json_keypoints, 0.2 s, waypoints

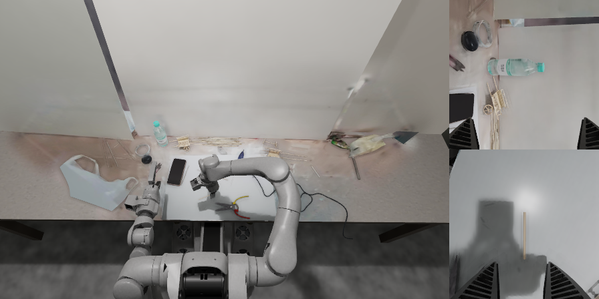R 433 16 52, 1 1 -100, 92 40 1, 55. L 440 262 269, 94 2 -34, 34 1 94, 118. Camera -84 -44 1383, 51 -1 -86, 1 -100 2
{"right": {"points": [431.7, 14.5, 171.6, 398.4, 0.6, 51.3, 466.6, 30.6, 52.0]}, "left": {"points": [327.0, 259.5, 309.7, 463.4, 262.3, 333.7, 416.1, 261.6, 203.6]}}

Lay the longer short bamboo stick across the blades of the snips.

{"right": {"points": [430.1, 22.8, 167.3, 414.4, 16.5, 47.3, 446.0, 30.4, 47.4]}}
